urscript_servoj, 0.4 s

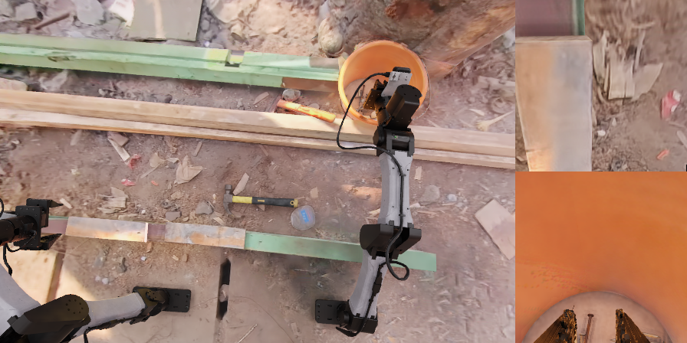R joints -4 153 151 -22 0 0, 722 -366 195, 91 -7 -42, -9 -100 -1, 22. L joints 49 105 107 -86 8 -41, 249 567 204, 18 -1 -98, 98 0 18, 86. Camera 285 -26 914, 19 4 -98, 6 -100 -3
servoj([-0.0752, 2.6652, 2.6268, -0.3830, 0.0038, 0.0057]) # right
rq_move(195) # right
servoj([0.8580, 1.8304, 1.8696, -1.4941, 0.1428, -0.7236]) # left
rq_move(21) # left

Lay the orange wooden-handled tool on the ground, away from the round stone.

servoj([-0.0729, 2.5899, 2.6021, -0.3966, -0.0004, 0.0008]) # right
rq_move(194) # right
